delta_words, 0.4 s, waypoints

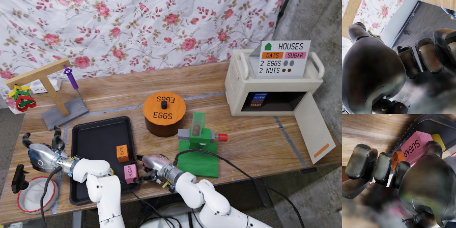R -140 816 332, -75 65 -14, 17 -1 -99, 49, tips -2 -142 241, -3 -207 242, 9 -149 145, 31 -153 139, 49 -153 126. L -469 687 433, -35 27 90, -93 0 -36, 81, tips -42 127 229, -44 223 226, -17 158 128, 3 162 122, 21 171 111. Camera 885, 0 80 61, 100 0 0

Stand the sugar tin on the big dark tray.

R left 26 down 30 tipaway 1 ccw 1 close 47t500501500i500500500 L right 0 open 2t500500500i500499500
